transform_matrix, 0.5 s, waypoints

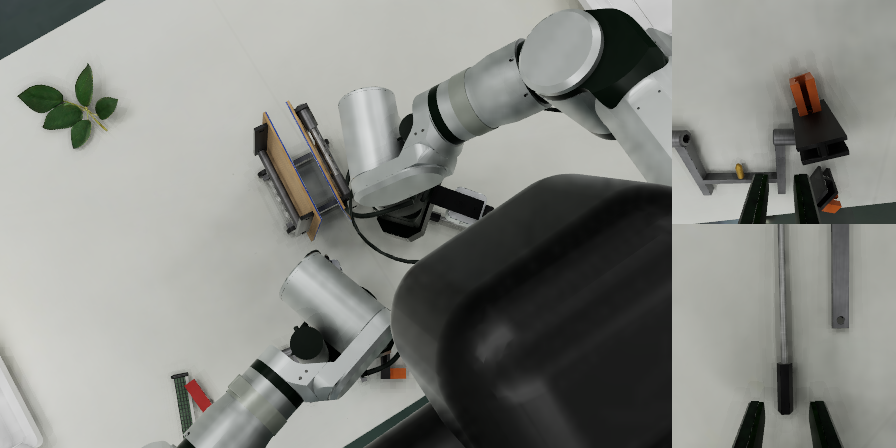R 261 -126 38, -25 -19 -95, -60 80 0, 30. L 150 56 40, -17 3 -99, -23 -97 1, 17. Camera 156 80 1167, 13 -9 -99, -56 -83 0
right matrix: -0.757 -0.603 -0.251 0.261 -0.573 0.798 -0.189 -0.126 0.314 0.000 -0.949 0.038; gripper: 0.030
left matrix: 0.958 -0.234 -0.167 0.150 -0.232 -0.972 0.031 0.056 -0.169 0.009 -0.986 0.040; gripper: 0.017

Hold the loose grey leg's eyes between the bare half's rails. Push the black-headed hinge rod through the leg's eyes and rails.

right matrix: -0.753 -0.610 -0.249 0.258 -0.579 0.793 -0.191 -0.130 0.314 0.000 -0.949 0.017
left matrix: 0.959 -0.228 -0.170 0.147 -0.226 -0.974 0.031 0.056 -0.173 0.009 -0.985 0.018; gripper: 0.016
